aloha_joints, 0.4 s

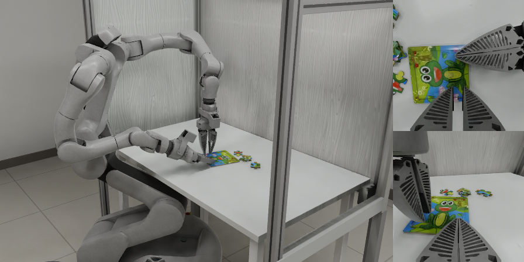R joints -100 -9 -28 -131 -10 -38 8, 431 75 17, 74 50 -46, 56 -83 0, 0. L joints -28 42 112 -110 -105 73 13, 400 152 35, -2 2 -100, -89 -46 1, 21. Camera 548 -1704 814, -10 93 -34, 99 11 0
[-0.496, 0.725, 1.963, -1.913, -1.831, 1.277, 0.229, 0.18, -1.740, -0.159, -0.486, -2.279, -0.175, -0.655, 0.140, 0.00]

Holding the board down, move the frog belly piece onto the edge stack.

[-0.543, 0.702, 2.043, -1.897, -1.937, 1.214, 0.307, 0.18, -1.749, -0.160, -0.482, -2.279, -0.176, -0.651, 0.135, 0.00]
